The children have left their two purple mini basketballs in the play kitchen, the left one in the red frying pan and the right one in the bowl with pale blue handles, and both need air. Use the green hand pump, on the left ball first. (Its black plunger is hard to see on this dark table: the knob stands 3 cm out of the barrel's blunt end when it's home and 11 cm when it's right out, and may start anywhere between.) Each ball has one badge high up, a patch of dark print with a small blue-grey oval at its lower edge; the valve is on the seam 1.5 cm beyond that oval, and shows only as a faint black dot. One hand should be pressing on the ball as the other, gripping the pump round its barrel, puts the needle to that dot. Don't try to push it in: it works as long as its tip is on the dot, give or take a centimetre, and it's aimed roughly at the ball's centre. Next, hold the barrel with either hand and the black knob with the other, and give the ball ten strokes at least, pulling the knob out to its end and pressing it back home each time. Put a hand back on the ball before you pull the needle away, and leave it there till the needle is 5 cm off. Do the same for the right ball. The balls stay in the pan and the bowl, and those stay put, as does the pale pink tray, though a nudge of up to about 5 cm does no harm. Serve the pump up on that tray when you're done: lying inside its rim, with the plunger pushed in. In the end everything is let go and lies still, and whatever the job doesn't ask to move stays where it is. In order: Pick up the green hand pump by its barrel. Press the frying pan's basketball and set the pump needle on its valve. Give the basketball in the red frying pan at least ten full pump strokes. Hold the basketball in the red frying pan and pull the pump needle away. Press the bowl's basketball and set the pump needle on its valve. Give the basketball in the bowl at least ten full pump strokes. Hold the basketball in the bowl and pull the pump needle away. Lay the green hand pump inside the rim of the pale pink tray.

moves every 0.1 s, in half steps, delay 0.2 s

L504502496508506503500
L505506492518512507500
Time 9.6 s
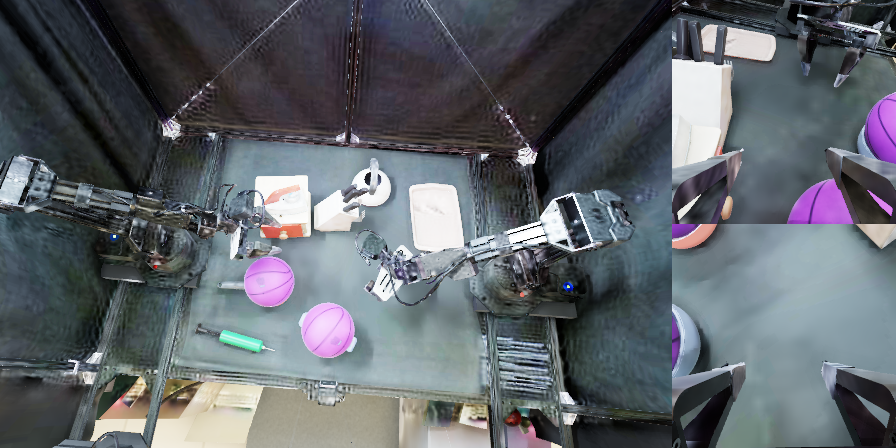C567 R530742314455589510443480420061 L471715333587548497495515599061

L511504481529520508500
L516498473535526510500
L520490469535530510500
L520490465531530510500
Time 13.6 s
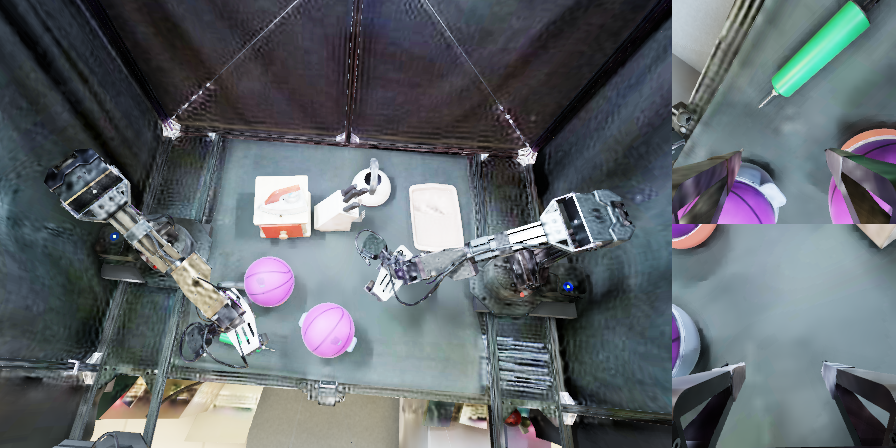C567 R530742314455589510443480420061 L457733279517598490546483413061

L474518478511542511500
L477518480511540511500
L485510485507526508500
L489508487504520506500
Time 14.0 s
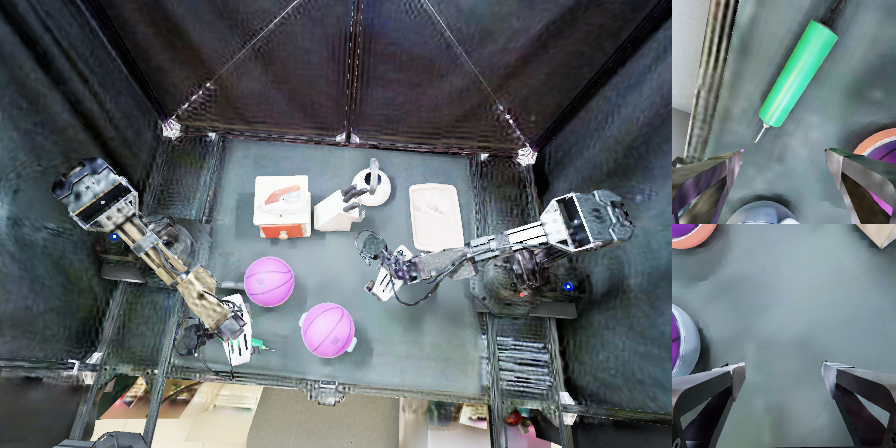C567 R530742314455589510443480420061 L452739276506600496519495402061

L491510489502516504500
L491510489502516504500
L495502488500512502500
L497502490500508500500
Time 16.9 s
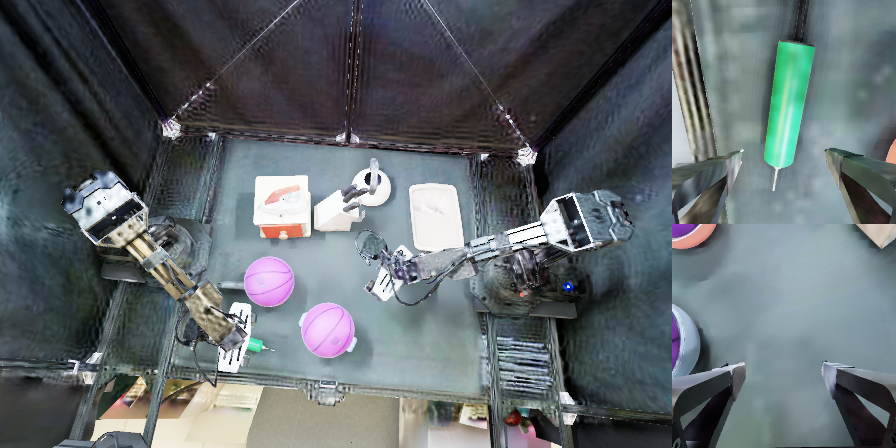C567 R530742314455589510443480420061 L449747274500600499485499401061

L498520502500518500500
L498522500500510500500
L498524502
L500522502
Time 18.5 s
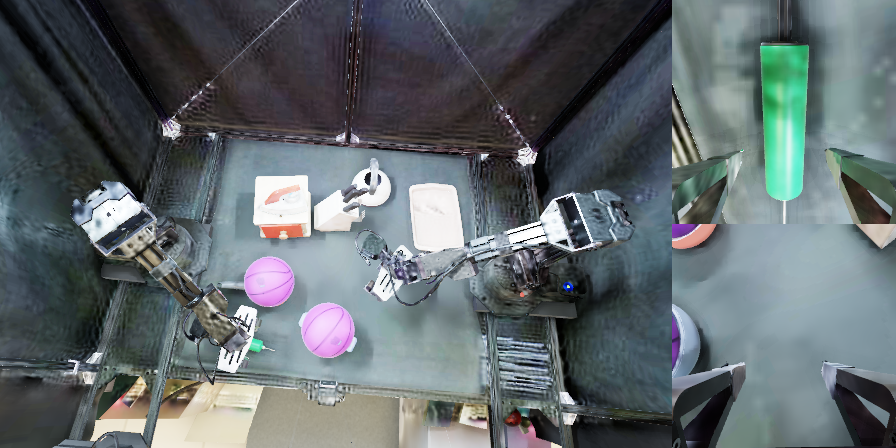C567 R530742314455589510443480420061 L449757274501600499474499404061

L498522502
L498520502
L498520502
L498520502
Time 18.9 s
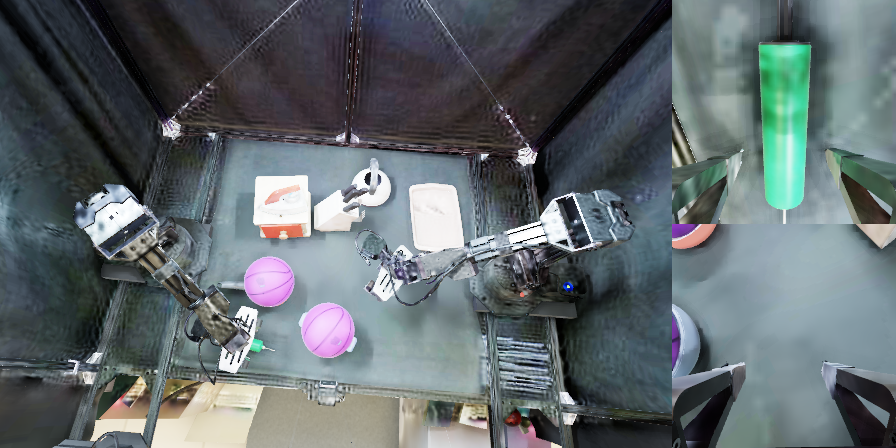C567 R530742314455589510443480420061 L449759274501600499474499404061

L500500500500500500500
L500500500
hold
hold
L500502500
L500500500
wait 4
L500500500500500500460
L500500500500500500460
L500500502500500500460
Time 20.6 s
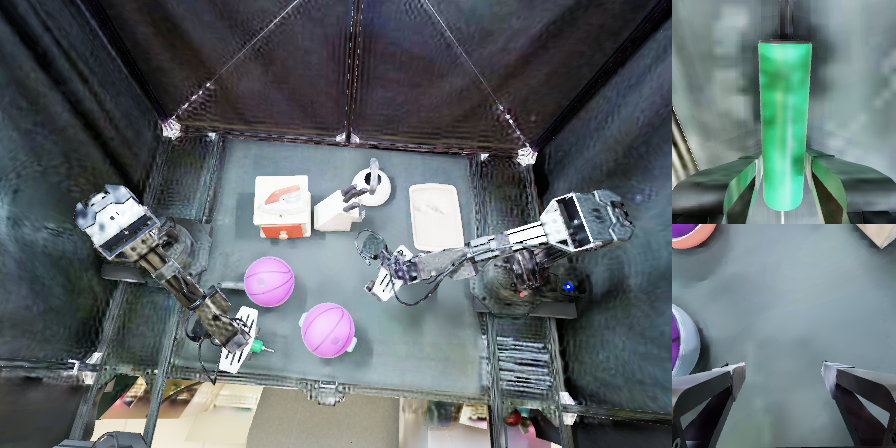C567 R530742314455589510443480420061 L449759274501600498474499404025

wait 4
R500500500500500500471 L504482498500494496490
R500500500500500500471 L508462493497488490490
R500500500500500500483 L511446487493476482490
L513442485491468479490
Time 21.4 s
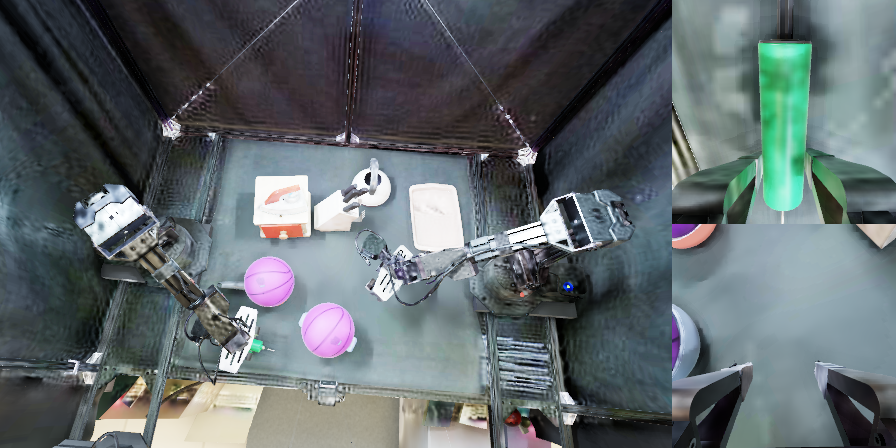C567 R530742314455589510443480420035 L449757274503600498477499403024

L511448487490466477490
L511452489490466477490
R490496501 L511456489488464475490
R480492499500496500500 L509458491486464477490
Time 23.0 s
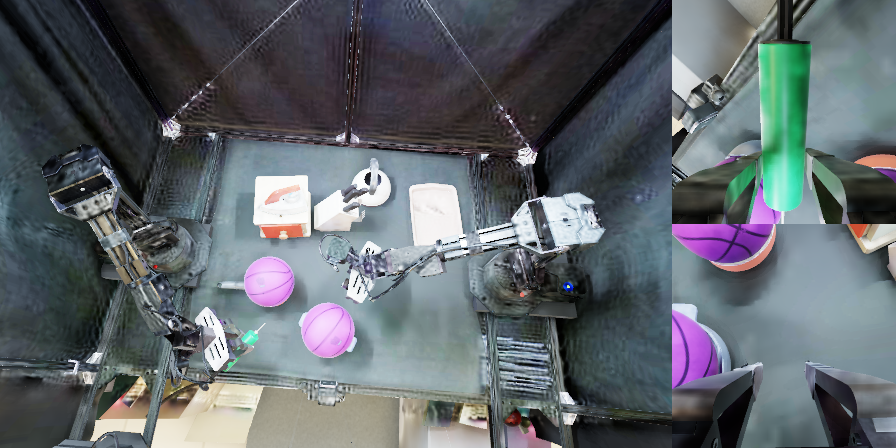C567 R510736312455589505463487408033 L453732272555583490555456429024

R444468504502486506500 L508472499473470482490
R444468504502486506500 L508474501471472482490
R444466504502486506500 L508472501469472482490
R446464504502488504500 L508472501469474482490
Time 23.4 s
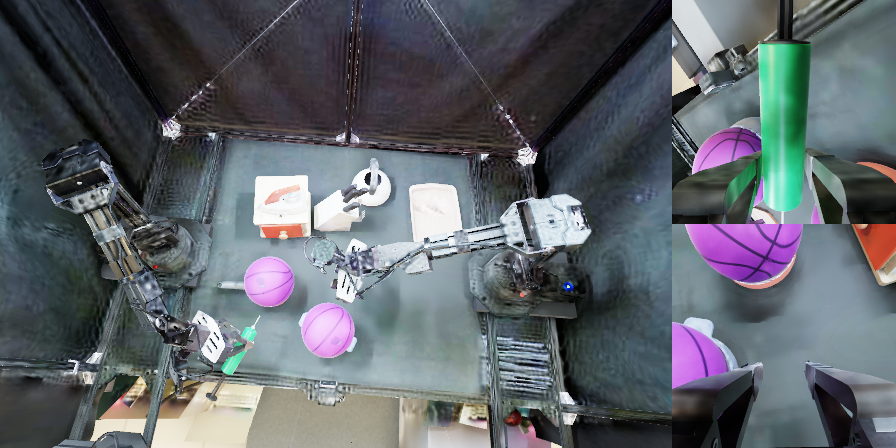C567 R502734312455589502473489404033 L453728273565575489562439450024

R444464504502488506500 L508472501469474482490
R444462504502486506500 L510472499467476482490
R444462506502486506500 L510472501467476482490
R444462506502486506500 L510472501465478482490
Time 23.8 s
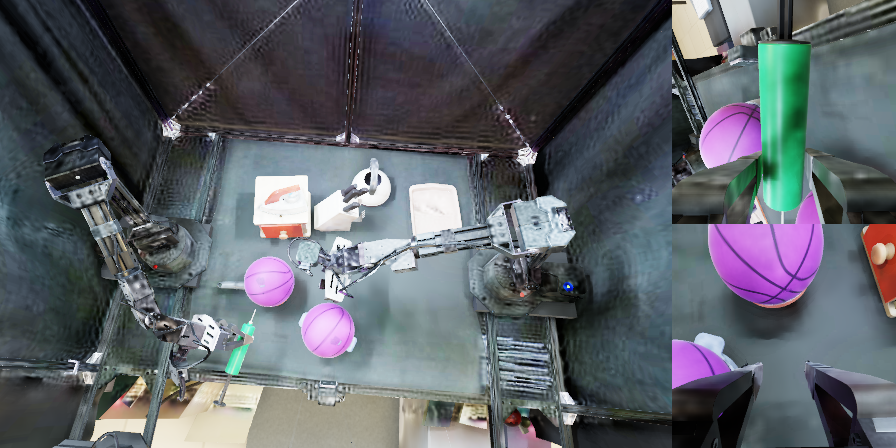C567 R494731312455589500483491402033 L454724274574566487562426474024

R444460506503488508500 L510472501465478482490
R446460504503488508500 L512472501465480482490
R446458506503488508500 L512470501463482482490
R446458506502486506500 L512468501463482480490
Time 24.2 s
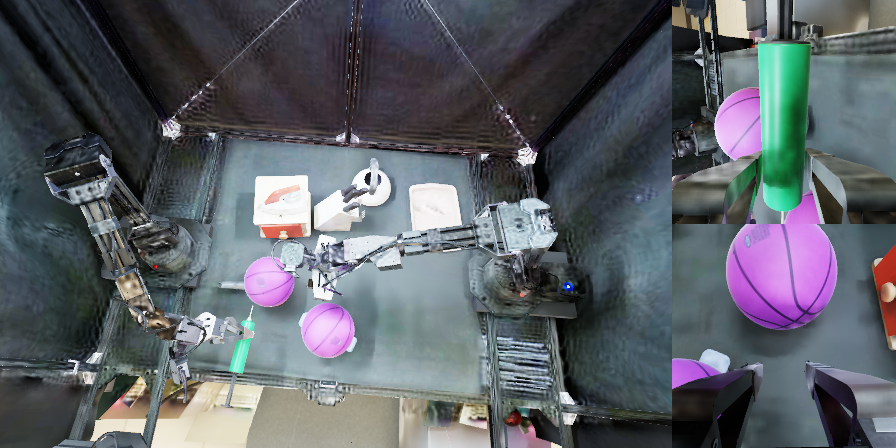C567 R487729312454589498491494401033 L456721275581557486557418498024

R444456506502486506500 L510468501463484480490
R444456506503486508500 L510468501461484481490
R444454506503488508500 L512468503461486481490
R446456504503486508500 L512466503461488481490
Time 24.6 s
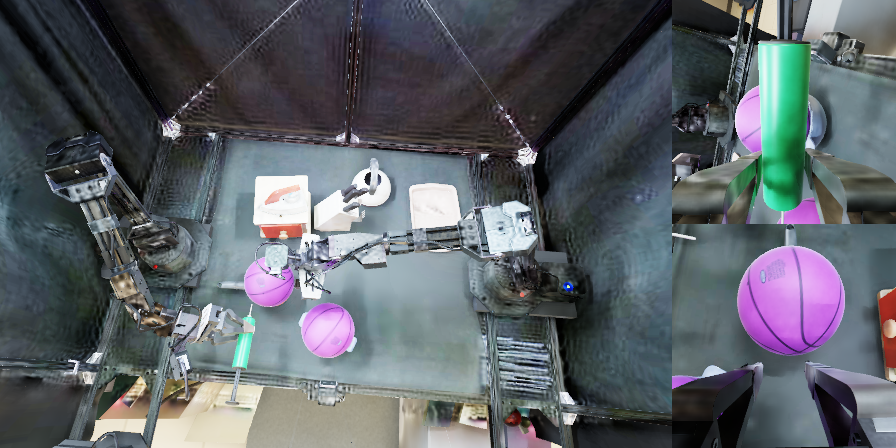C567 R479726311455589496501496400033 L457716276588545484548415524024

R448454503503486508500 L510466505461490481490
R450456505503486508500 L508468503461490481490
R464460506501492508500 L506476500473494486490
R468464506501492508500 L508478501477496486490
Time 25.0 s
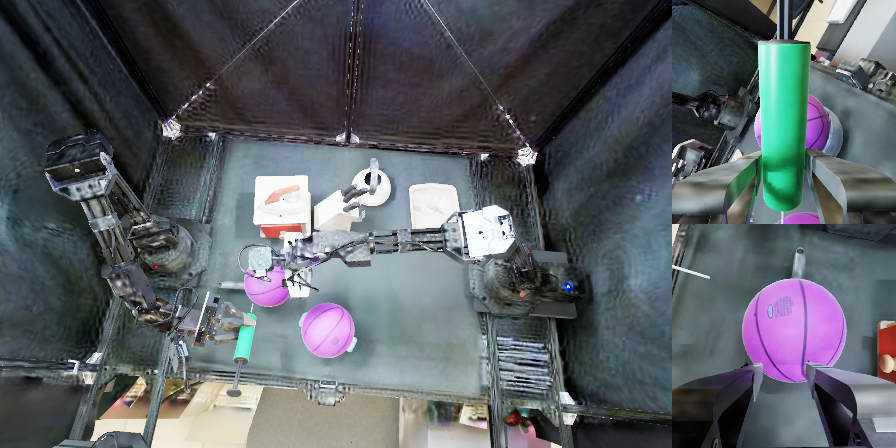C567 R471723311455589494511499401033 L459711277593532483536420549024

R468464506501492508500 L508480501477496488490
R468464506501492510500 L508480503475496486490
R476464506499496510500 L506488504485496491490
R480470505499496508500 L506490506487498491490
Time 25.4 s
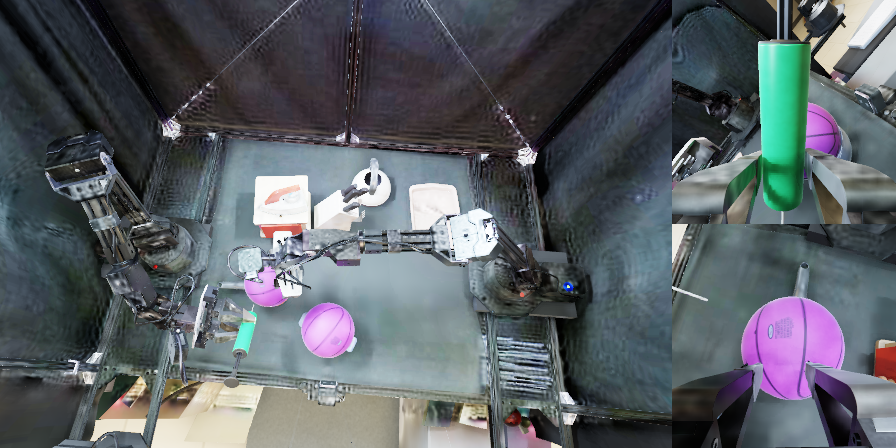C567 R466722311455589492518500402033 L460707278596521481528428564024

R480472507501494508500 L509490507483496491490
R482472507501496508500 L506492506485496491490
R486474507499498508500 L509498509489496491490
R488474507499498508500 L509500513491498493490
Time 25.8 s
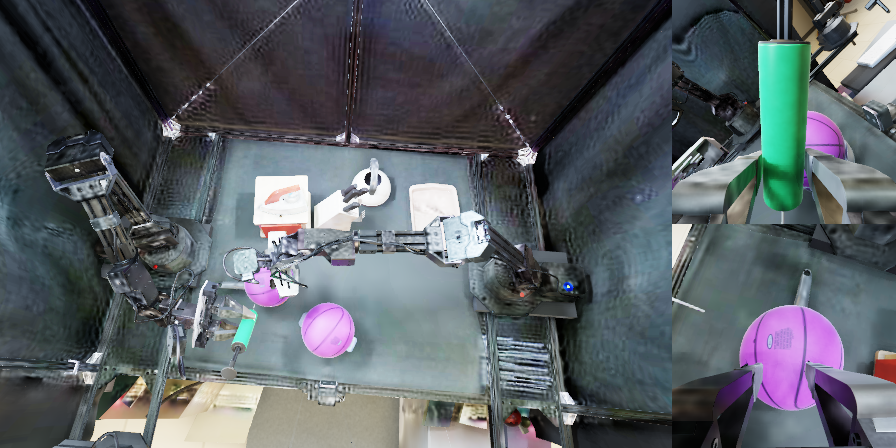C567 R464723311455589491521501402033 L460706280597515481524434571024

R491474509499498508500 L509502513494498494490
R490470507499500508500 L507500508496498496490
R490468507499500510500 L506498502
R492468507499502508500 L504498498
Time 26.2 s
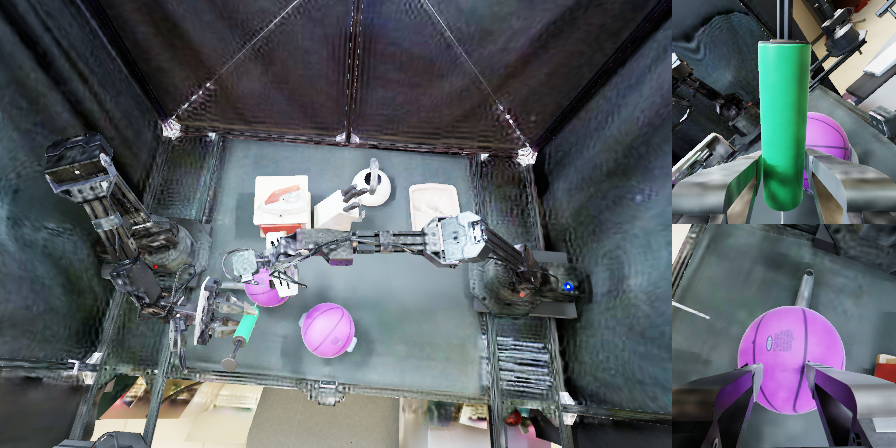C567 R464724311455589490523501403033 L461706282597512481522436573024

R492470507499502508500 L504500500
R494468506499502508500 L504500500
R494470504498500506500 L504500500
R496474504
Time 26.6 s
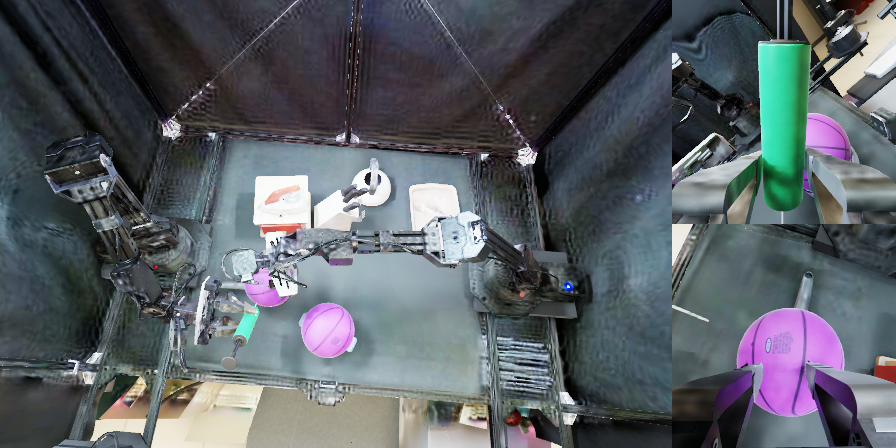C567 R463724311454588490523501403033 L461706281598511481522436574024

R498474500
R498480500
R500486500
R498490498
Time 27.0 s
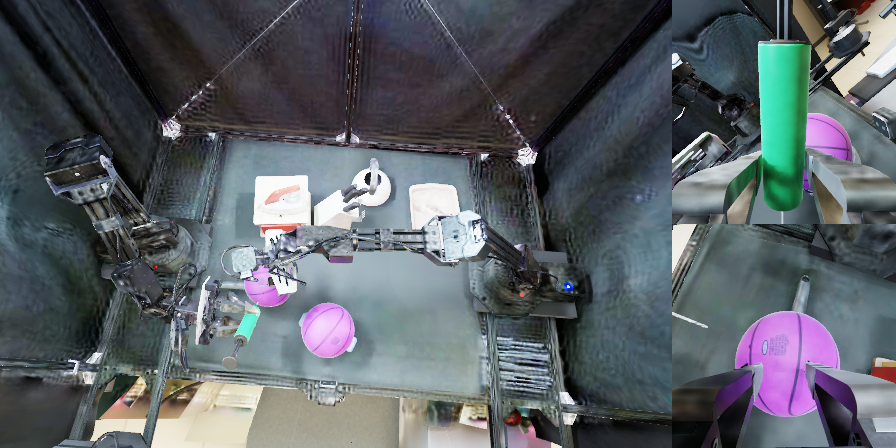C567 R463722312453588490523501403033 L461707282598511482521436574024

R500496500
hold
hold
hold
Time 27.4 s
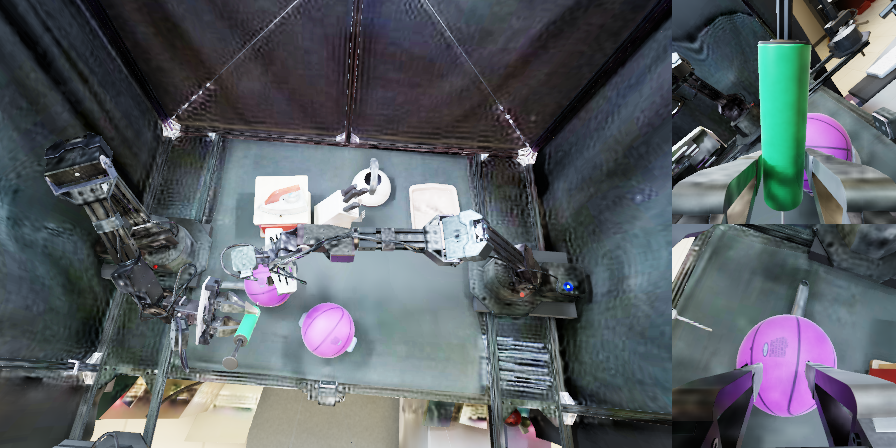C567 R462720312452587490523501403033 L461707282598511482521436574024

hold
R498508500
R498514502
R498516502
R498520502
R498526504
R500530504
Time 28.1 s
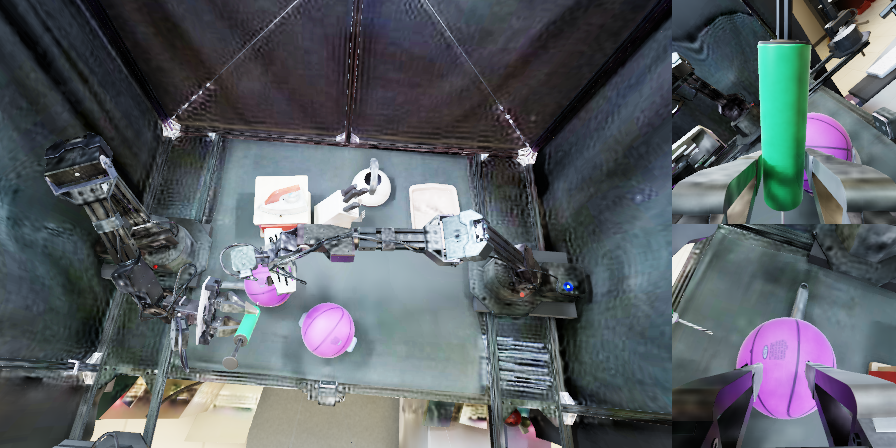C567 R462720311451586490523502403033 L461707282598511482521436574024

R500532504
R502536502
R502538502
R502538502
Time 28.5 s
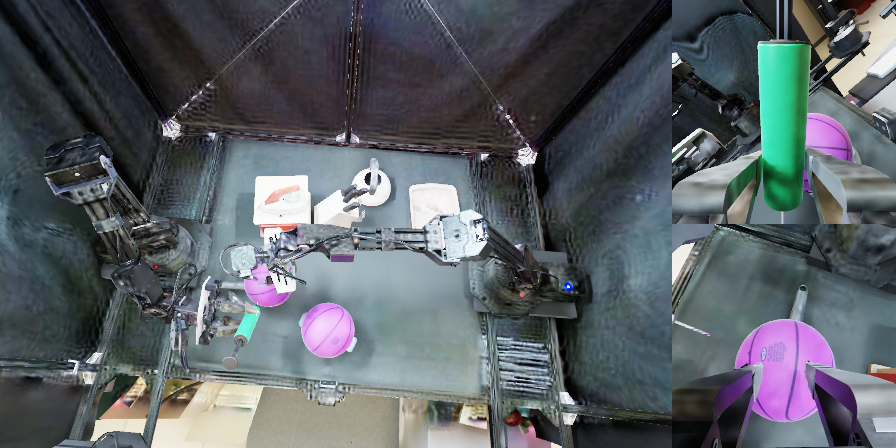C567 R461720312450586490523502403033 L461706282598511482521436574024

R502538502
R502540504
R502540504
R504542504
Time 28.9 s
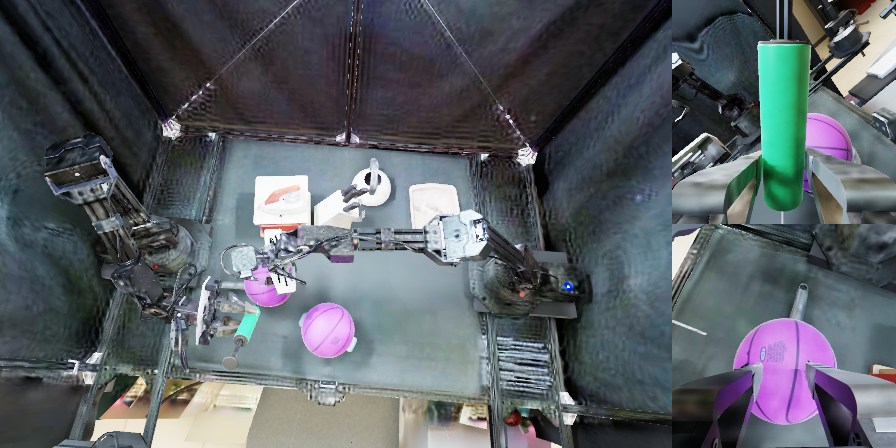C567 R461722312450586490523502403033 L461706282598511482521436574024

R504544502
R504544502
R502542502
R502544502
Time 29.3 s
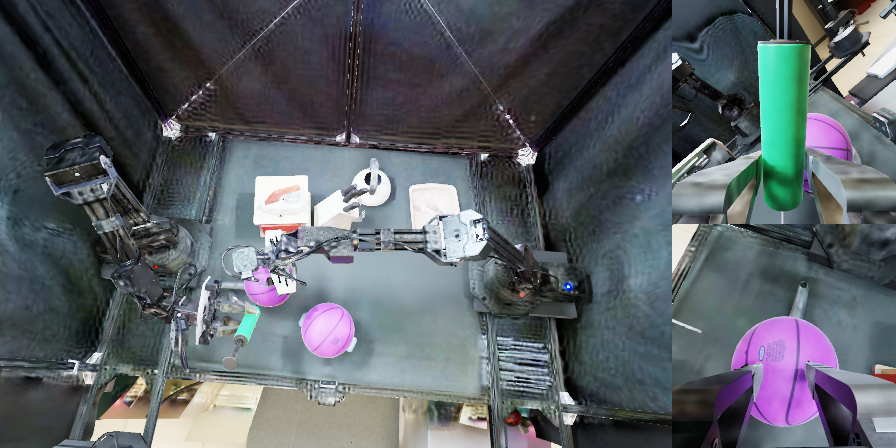C567 R461724312450586490523502403033 L461706282598511482521436574024

R504546502500502494500
R504546502500502494500
R504542502500502494500
R506538502501500492500
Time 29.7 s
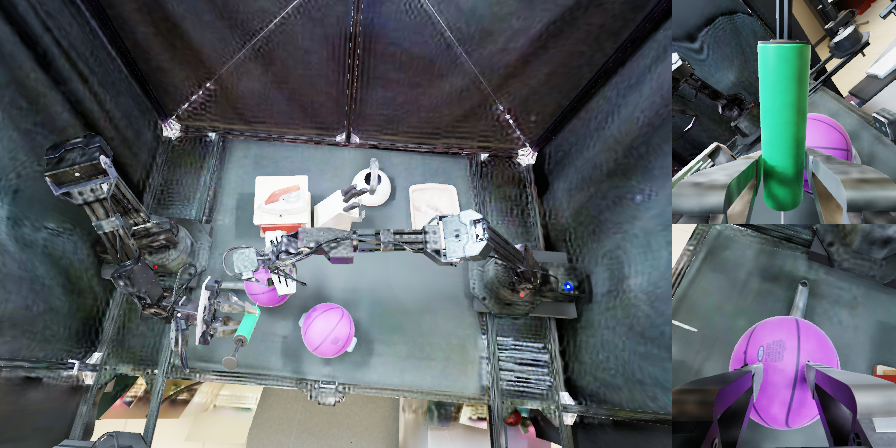C567 R461725312449585490523502403033 L461706282598511482521436574024

R500500500500500500500
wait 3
R500506500
R500508500
R500512500
R502516502
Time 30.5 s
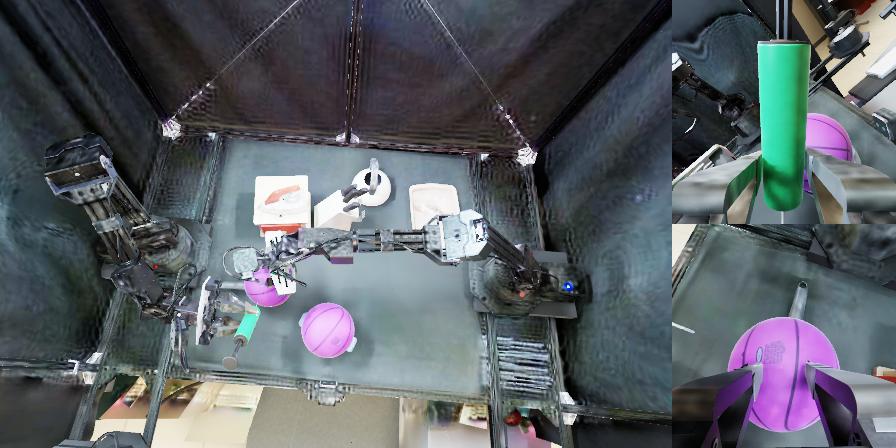C567 R460725312448585490523502403033 L461706282598511482521436574024

R502518500
R502520500
R504522502
R504524502
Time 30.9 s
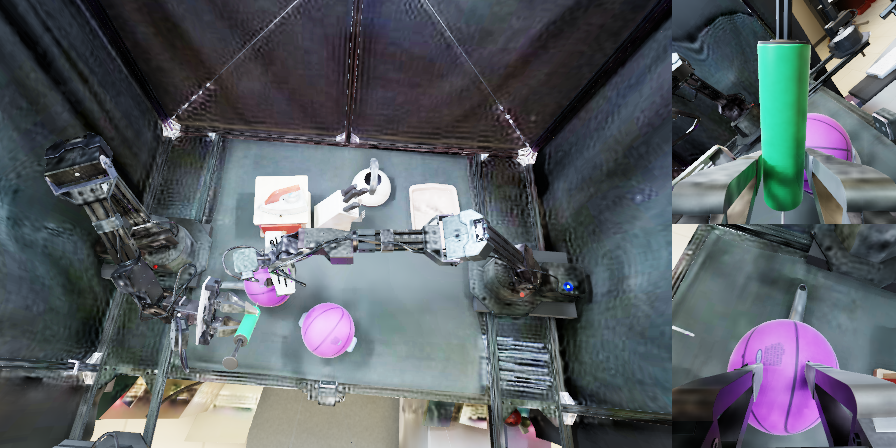C567 R460725312447584490523502403033 L461706282598511482521436574024

R506530502
R500500500500500500500
R500500500
hold
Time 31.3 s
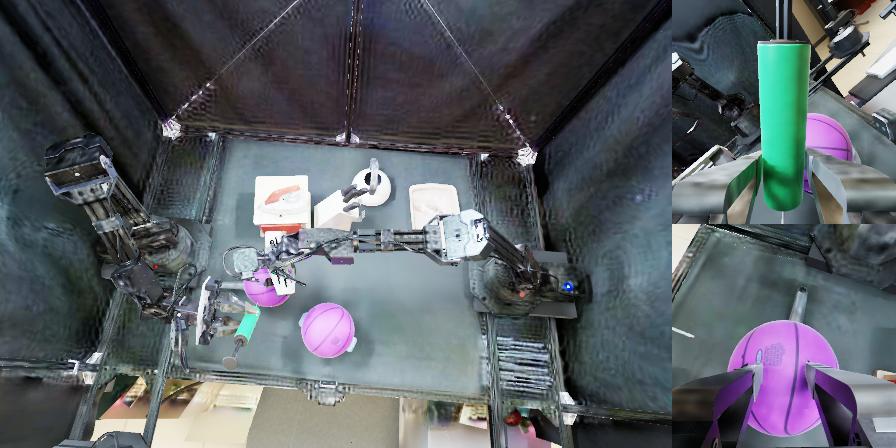C567 R460725312446584490522502403033 L461706282598511482521436574024

R500504500
R500506500
R500508500
R500506500
R500506500
R500506500
R500506500
R500506500
R500506500
R500506500
R500506500
R500506500
R502506500
R500506500
R500506500
R502506500
R502506500
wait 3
R502506500
R502508500
R502508500
R502508500
R502508500
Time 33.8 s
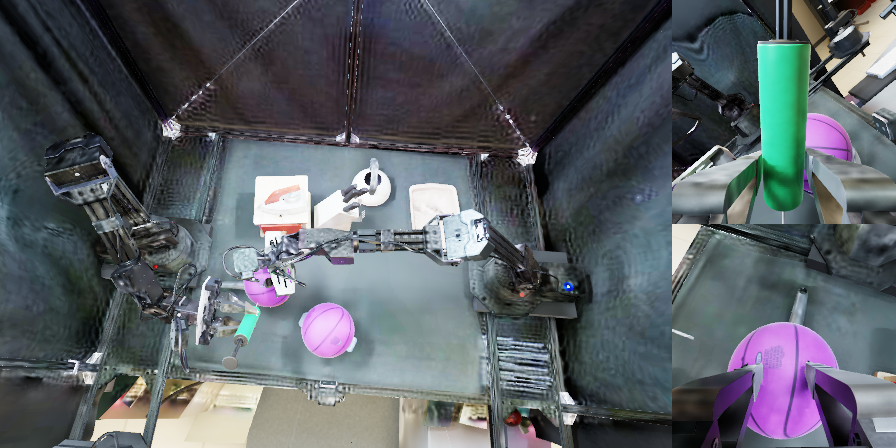C567 R459725312446583489522502403033 L461706281598511482521436574024

R504508500
R504508500
R504508500
R504508500
R502506500
R504508500
R504508500 L501514510
R502506500 L501528520500500498490
R502506500 L501528518
R504508500 L501528520
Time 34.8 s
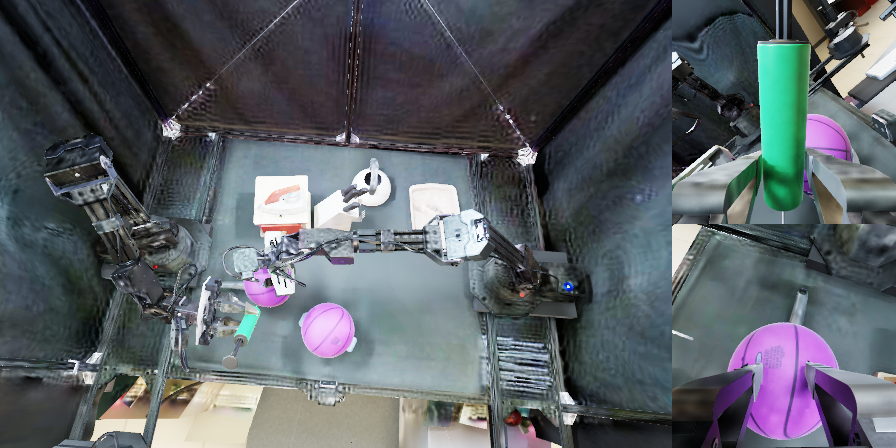C567 R459725312446583489522502403033 L461708282598511481521437575024

R504508500 L499528520504502498490
R504508500 L499528522
R502506500 L499526520
R502506500 L499522518
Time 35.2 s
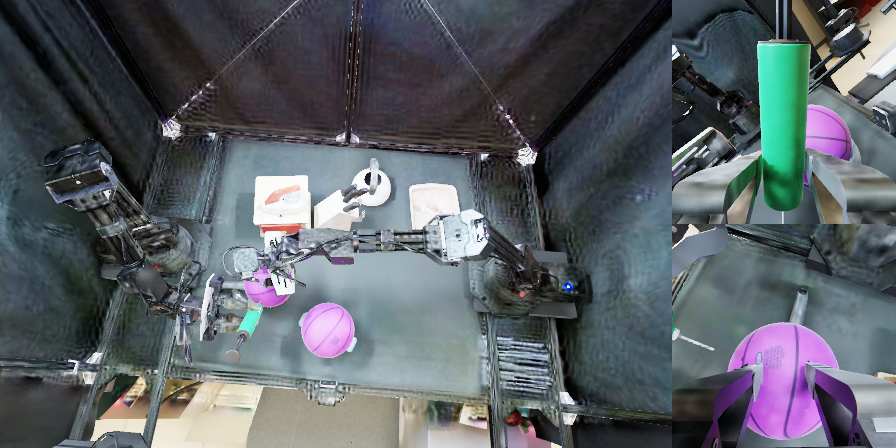C567 R459725312446583489522502403033 L462711284598510481521437575024

R504508500 L499520516
R504508500 L499520518
R502506500 L499516516
R504508500 L499514514
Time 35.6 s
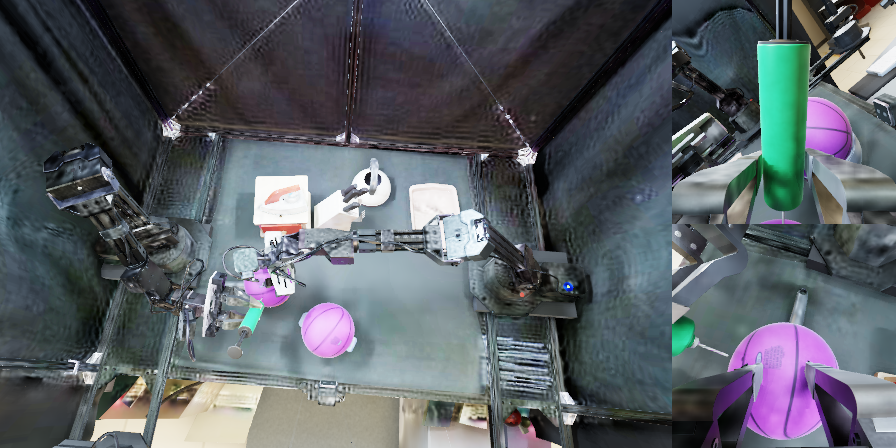C567 R459725312446583489522502403033 L462714287598509481521437574024

R504508500 L499512514
R502506500 L499510512
R504508500 L499508510
R504508500 L499508508
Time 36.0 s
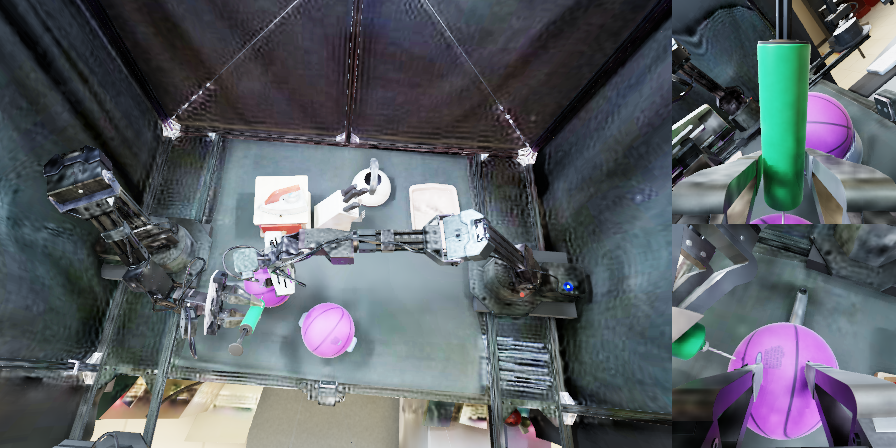C567 R459725312446583489522502403033 L462716288598509481521436574024

R502506500 L499508508
R502506500 L499506510
R504508500 L498504506
R504508500 L498502504
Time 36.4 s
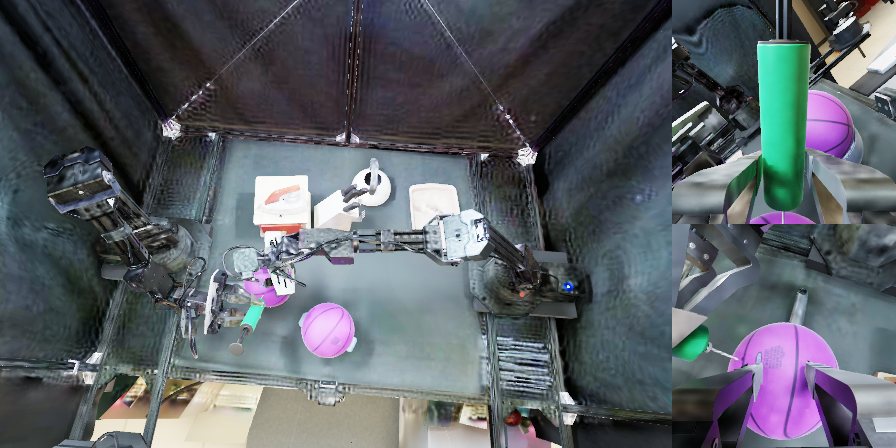C567 R459725312446583489522502403033 L462716288598509481521436574024

R502506500
R502506500
R504508500
R514488497502498500500 L500502498
R522466495504494504500 L500504500
R529444480511488513500 L500504500
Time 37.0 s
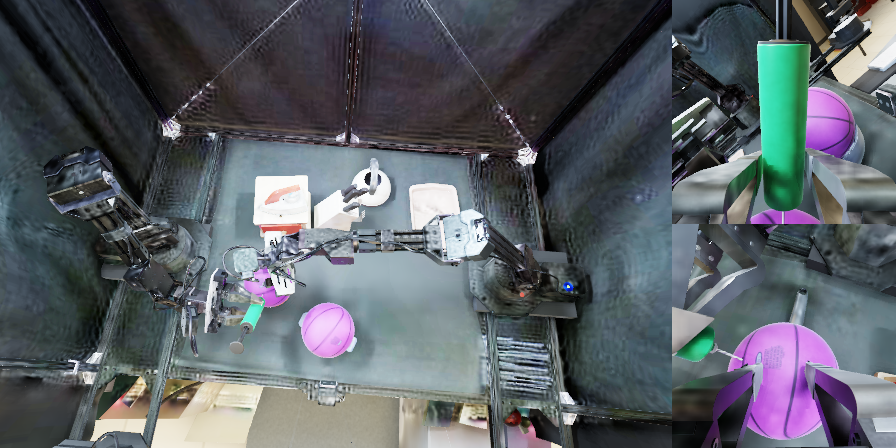C567 R460725312446583489523502403033 L462716289598509481520436574024

R528422466514482523500
R519418459512484523500 L498504500
R514418441512482525519
R514424433512480525519
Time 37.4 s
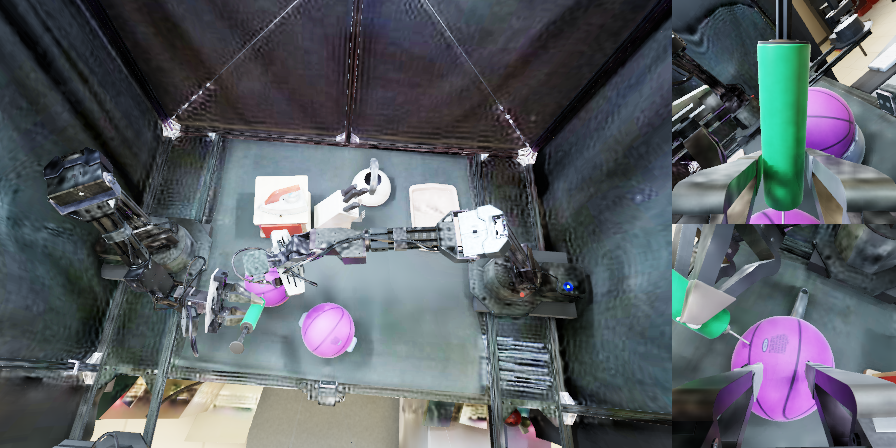C567 R464720311442581491528510405033 L462717289598509481520436574024

R510430437512482523511
R506428433512484525500
R503432430514482527500
R502434434512484525500
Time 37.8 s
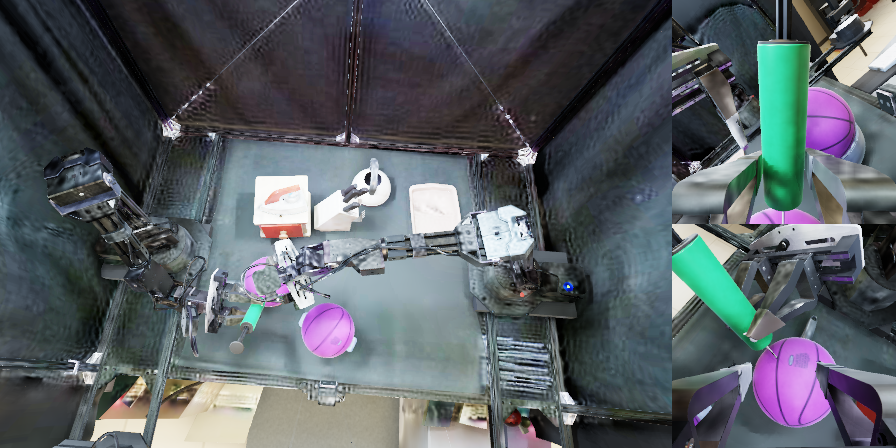C567 R466710301433574491537522410051 L462717289598509481520436574024

R501434428512482525500
R499434426512482525500
R497438432512484523500
R495438426512484525500
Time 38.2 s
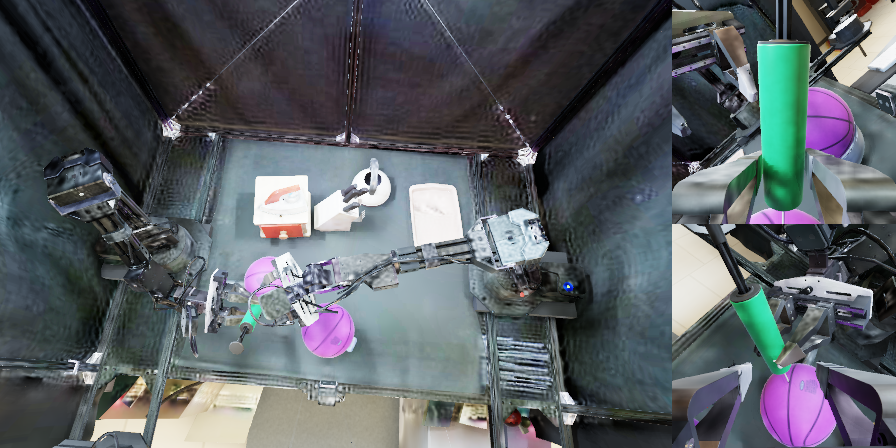C567 R466702291425565489542534416051 L462717289598509481520436574024

R491434424514484527500
R489434431510486527500
R483434427508486526500
R475440431508486524500
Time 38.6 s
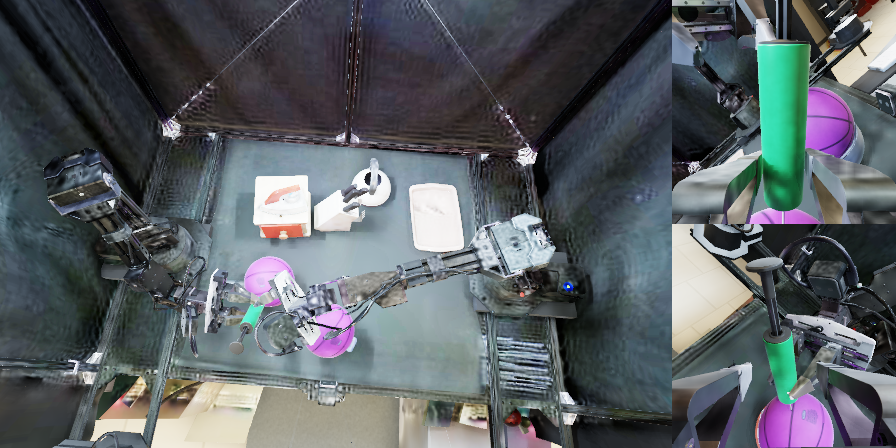C567 R465697281420558488545546423051 L462717289598509481520436574024

R474450436507488522500
R481470449505492516500
R477480461501496510500
R474486468496498506500
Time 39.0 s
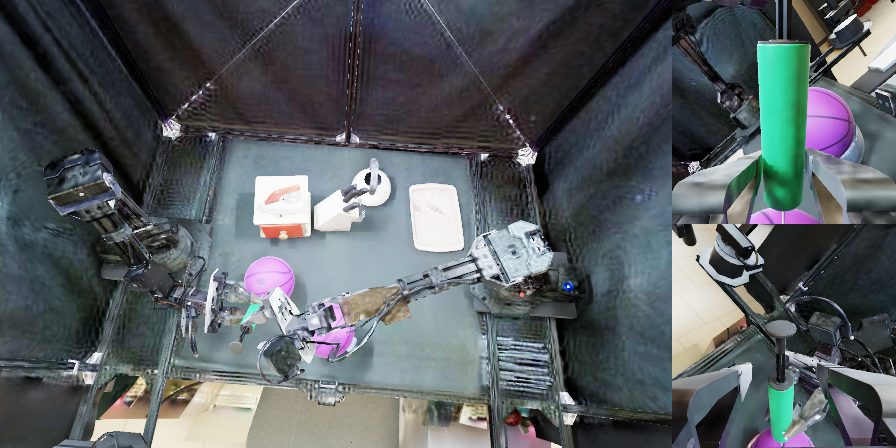C567 R461689271414548485544556430051 L462717289598509481520436574024

R472490472
R476490476
R482490475
R488488477
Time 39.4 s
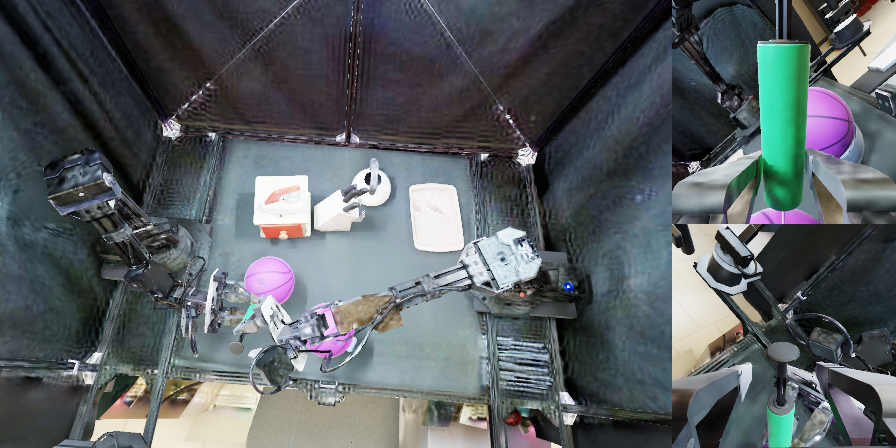C567 R457689269413547485543557430051 L462717289598509481520436574024

R488490477
R487492479
R487494479
R491490481
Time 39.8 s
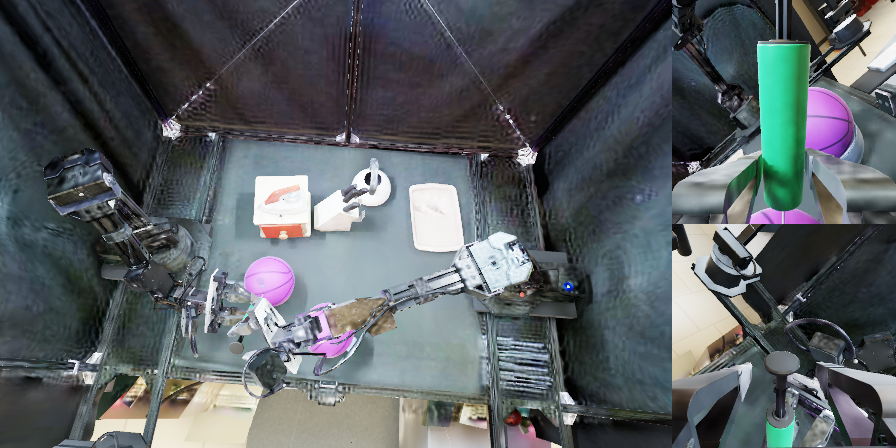C567 R454690268413547485543557430051 L462717289598509481520436574024

R495488482
R499486484
R499486484
R501486484
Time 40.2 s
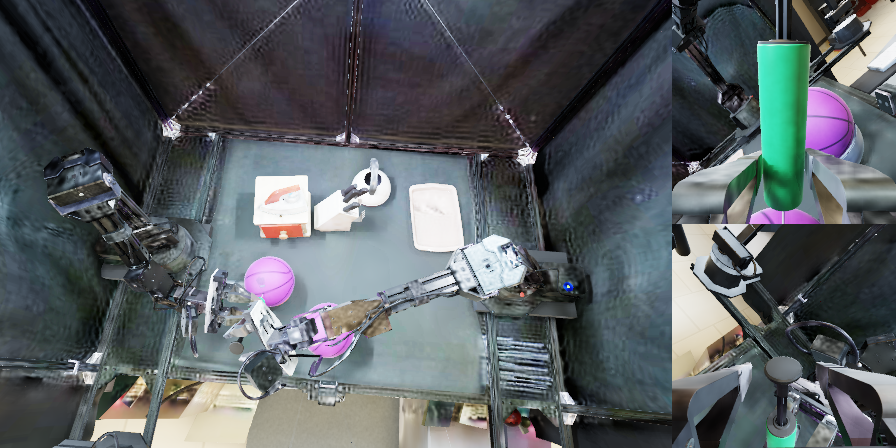C567 R453691267413547485543557430051 L462717289598509481520436574024

R499486484
R501490488
R501494492
R500498496
